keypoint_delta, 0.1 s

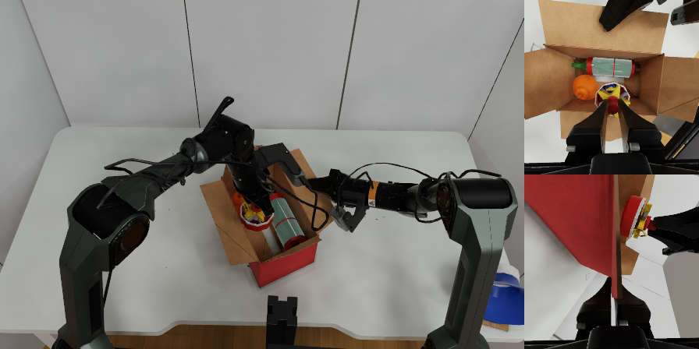R 115 843 628, -87 28 39, -37 -91 -16, 3. L -8 803 562, 20 98 9, 44 -1 -90, 16. Camera 980, 0 79 62, 100 0 0

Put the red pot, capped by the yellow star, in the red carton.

R500500500498496499502504501 L505512502487502515502501486
